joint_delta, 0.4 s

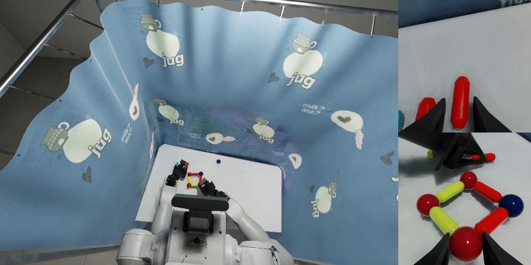R joints 8 -37 39 116 -19 -31 5, 386 -2 67, 50 64 -58, 78 -62 -1, 34. L joints -14 2 -4 -102 -14 32 25, 521 126 20, 73 -34 -60, -43 -91 0, 30. Camera 53 12 1400, 49 2 -87, 9 -100 2

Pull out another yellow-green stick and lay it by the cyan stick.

R389426535438506575707493 L496513488480520518492501
